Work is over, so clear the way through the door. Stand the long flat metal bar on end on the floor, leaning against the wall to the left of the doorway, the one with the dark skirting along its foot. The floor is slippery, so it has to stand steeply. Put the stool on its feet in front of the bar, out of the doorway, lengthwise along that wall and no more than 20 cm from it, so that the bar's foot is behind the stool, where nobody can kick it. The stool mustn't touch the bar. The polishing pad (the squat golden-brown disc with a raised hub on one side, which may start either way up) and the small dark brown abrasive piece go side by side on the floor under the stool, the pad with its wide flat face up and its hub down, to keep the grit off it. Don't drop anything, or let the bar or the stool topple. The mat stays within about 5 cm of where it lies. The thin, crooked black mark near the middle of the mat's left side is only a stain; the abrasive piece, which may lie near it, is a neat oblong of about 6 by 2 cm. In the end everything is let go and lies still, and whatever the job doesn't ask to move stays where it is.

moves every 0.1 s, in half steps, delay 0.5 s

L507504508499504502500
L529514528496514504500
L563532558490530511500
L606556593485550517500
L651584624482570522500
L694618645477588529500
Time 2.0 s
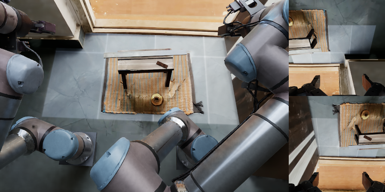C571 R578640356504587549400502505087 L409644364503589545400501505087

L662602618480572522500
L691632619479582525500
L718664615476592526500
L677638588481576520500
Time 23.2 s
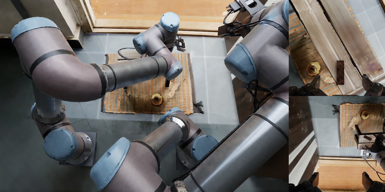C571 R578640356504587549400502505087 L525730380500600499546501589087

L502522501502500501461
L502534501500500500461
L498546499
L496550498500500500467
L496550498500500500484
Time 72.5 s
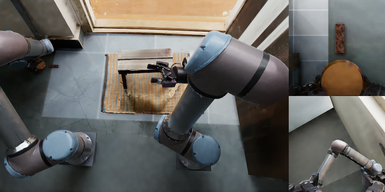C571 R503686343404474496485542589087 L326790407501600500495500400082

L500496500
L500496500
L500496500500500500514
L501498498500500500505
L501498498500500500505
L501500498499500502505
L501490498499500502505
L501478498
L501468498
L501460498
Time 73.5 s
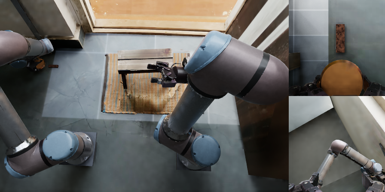C571 R503686343404474496485542589087 L326789407501600500495500400082

L501456498
L501456498
L501468498
L501480498
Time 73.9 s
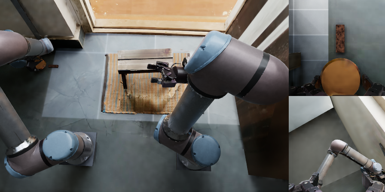C571 R503686343404474496485542589087 L326788407500600500495500400087

L501490498
L501496498
hold
hold
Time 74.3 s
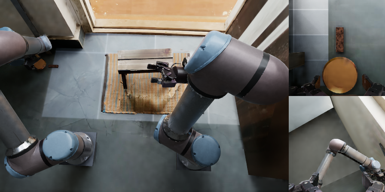C571 R503686343404474496485542589087 L326782407500600500495500400087

hold
hold
R506502510501506498500
R527512536498528495500
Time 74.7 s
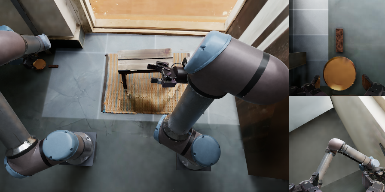C571 R503686343404474496485542589087 L326780407500600500495500400087

R561526570494556490500
R606542606490588484500
R652558631485614481500
R693568638481628479500
R716574627481632479500
R713570601482622482500
R677556570485596486500
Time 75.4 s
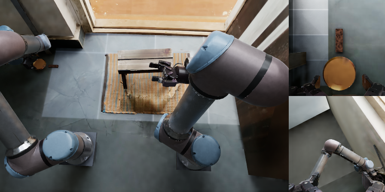C571 R506687347403476506495543590087 L326780407500600500495500400087

R624538542488566492500
R576524522493538496500
R539512511496520498500
R518506504498510499500
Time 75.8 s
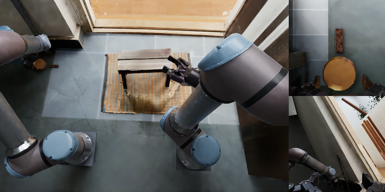C571 R526695363417485553541548578087 L326780407500600500495500400087

R508502502
hold
hold
hold
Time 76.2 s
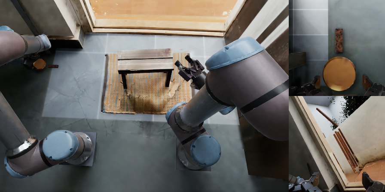C571 R543700369438492578565549558087 L326781407500600500495500400087

hold
R520502501500506500500
R572510504501524498500
R635516502500546496500
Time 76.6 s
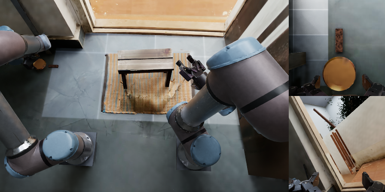C571 R544701370440493580567549555087 L326781407500600500495500400087

R692524495501566494500
R715526486499574493500
R691524479501566494500
R637518481500548496500
R585512486499530497500
R545506491501516498500
R521502495500508500500
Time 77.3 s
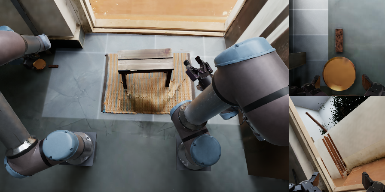C571 R558702370453493588576548544087 L326781407500600500495500400087

R510502498
hold
hold
hold
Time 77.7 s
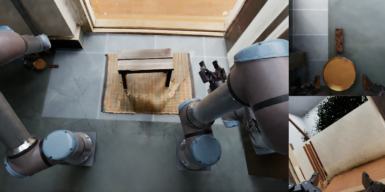C571 R576704368474494596585546526087 L326781407500600500495500400087

hold
hold
hold
hold
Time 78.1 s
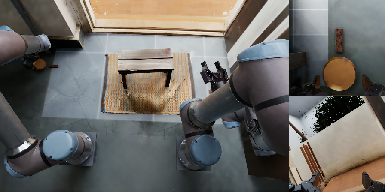C571 R578705368476494597586546524087 L326781407500600500495500400087

hold
hold
L504500500500502500500
L522496500495506502500
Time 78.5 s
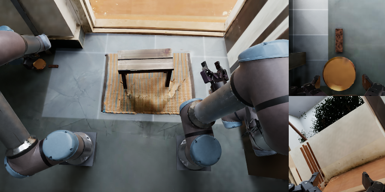C571 R578705368477494597586546523087 L326780407500600500495500400087

L550492498488512507500
L584488493479520512500
L617480484470530521500
L647470477462538528500
L669456465457548537500
L684440457453558546500
L691422447453566555500
L694404442453576564500
L692386441456586572500
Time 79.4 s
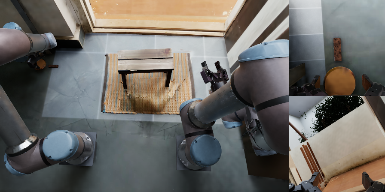C571 R578705368477494597586546524087 L335779407495600492488492401087

L687366443459596578500
L682350452465604583500
L681336463473612585500
L683326477482618587500
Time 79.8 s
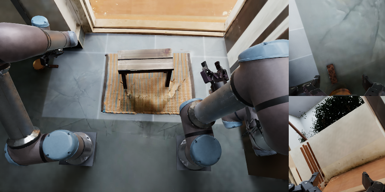C571 R578705368477494597586546524087 L356772403474594477470470410087

L690322489489624586500
L699324498497628583500
L657366502498600562500
L665372504502600559500
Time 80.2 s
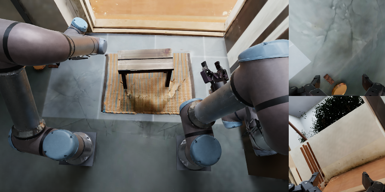C571 R578705368477494597586546524087 L379757396439576479453443433087

L677380503506602555500
L698380497508610555500
L715384490511614555500
L720394479513614551500
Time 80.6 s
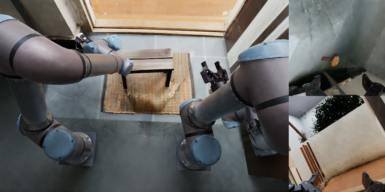C571 R578705368477494597586546524087 L401736394414549513450422462087

L714410470514606545500
L698426462513596538500
L672444458509582531500
L640460460508566524500
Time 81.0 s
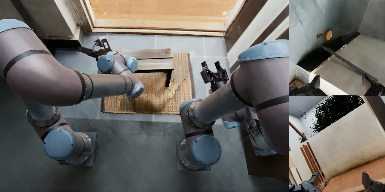C571 R578705368477494597586546524087 L422721394418528550458411480087

L601474467505548518500
L564484478504532511500
L536492486501518507500
L519496494500510504500
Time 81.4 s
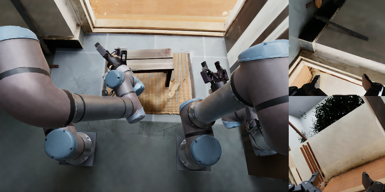C571 R578705368477494597586546524087 L447709392445511583470405492087

L508500497
L504500497
hold
hold
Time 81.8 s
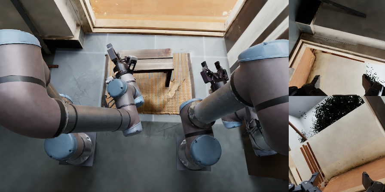C571 R578705368477494597586546524087 L461705388464505593476403495087

hold
hold
L551510487502518510500
L666536448504558529500
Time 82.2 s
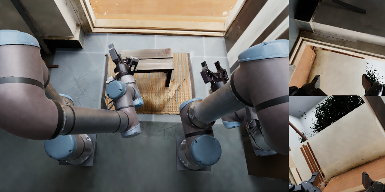C571 R578705368477494597586546524087 L463705387467504594477403496087

L774572393505598545500
L751568399504588542500
L692558414502568532500
L662556411500560527500
L606540439500540518500
L573528456499528511500
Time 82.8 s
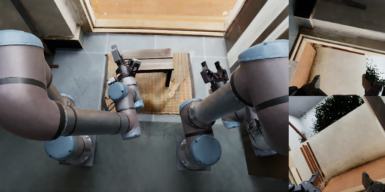C571 R578705368477494597586546524087 L470706385475502597481402497087

L542518474499516506500
L522510486500508504500
L512506495
L506502496
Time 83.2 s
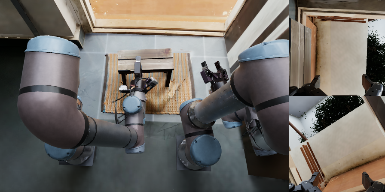C571 R578705368477494597586546524087 L496713374507500600496400500087

L503502499
hold
hold
hold
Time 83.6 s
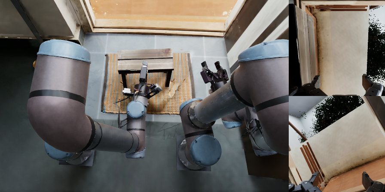C571 R578705368477494597586546524087 L503716370516500599500400500087

L504518500
L509560500
L512614499
L509662500
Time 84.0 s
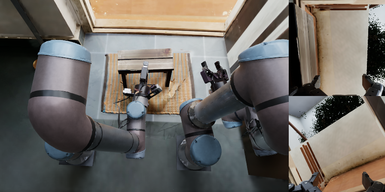C571 R578705368477494597586546524087 L503716370517500599500400500087

L500682500
L493664501
L491618500
L493574501
L496540500
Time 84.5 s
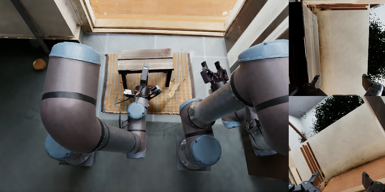C571 R578705368477494597586546524087 L504722370517500599501400500087

L500520500
L500510500
L502504501
hold
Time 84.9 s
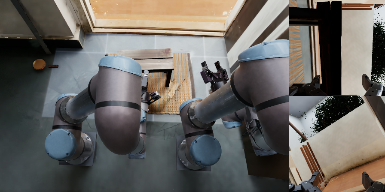C571 R578705368477494597586546524087 L504741370517500599501400500087

hold
hold
L501502512500496500500
L499502524500494500500
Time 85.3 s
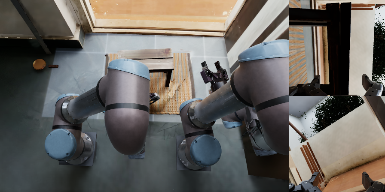C571 R578705368477494597586546524087 L503745370517500599501400500087

L498502535500490500500
L498502544500490500500
L497502546500488500500
L498502544500490500500
L497502541500490500500
L498502539500490500500
L498502535500492500500
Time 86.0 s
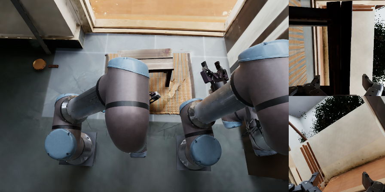C571 R578705368477494597586546524087 L503745372515500599501400500087

L499502529500494500500
L499502520500496500460
L499502511500498500460
L499500506500498500460
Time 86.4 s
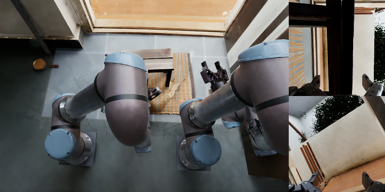C571 R578705368477494597586546524087 L503745377510500599501400500087

hold
L499500502500498500460
L500500500500500500460
L500500500500500500460
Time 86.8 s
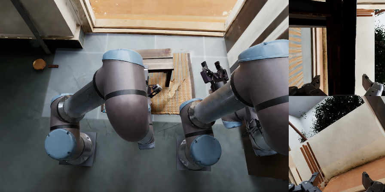C571 R578705368477494597586546524087 L503745381508500600501400500087

L498500499500500500460
L500500500500500500460
hold
hold
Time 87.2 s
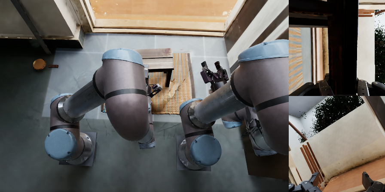C571 R578705368477494597586546524087 L503745381507500600501400500049

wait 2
L498488499
L498476499
L498464499
L500454500
L500450500
L500460500
L500472500
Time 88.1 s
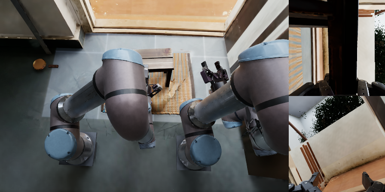C571 R578705368477494597586546524087 L503745381507500600501400500049

L500484500
L500490500
L500494500
L500496500
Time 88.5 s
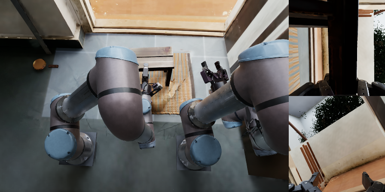C571 R578705368477494597586546524087 L503741381507500600501400500049

hold
hold
L496496504
L483496521
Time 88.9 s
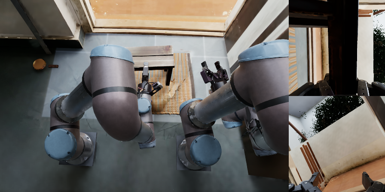C571 R578705368477494597586546524087 L503739381507500600501400500049

L462496546
L433494572500498500490
L402494599501496498490
L370492619
L337490631499494497490
L303488637
L272486631500494500490
